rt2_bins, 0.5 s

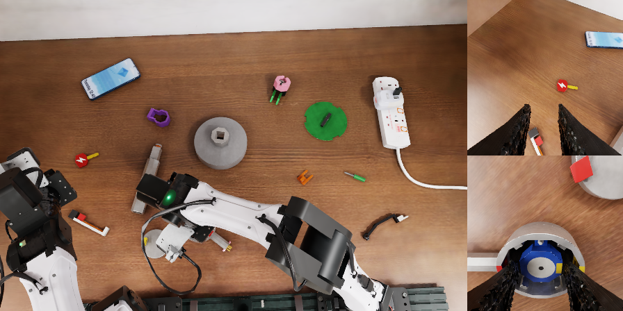R 196 112 30, 0 -1 -100, 64 77 -1, 44. L 275 413 176, 66 39 -65, 51 -86 0, 31. Camera 33 24 906, 35 0 -94, -4 -100 -1

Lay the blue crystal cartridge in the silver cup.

0 125 122 148 123 131 128 138 128 128 128 128 128 128 171
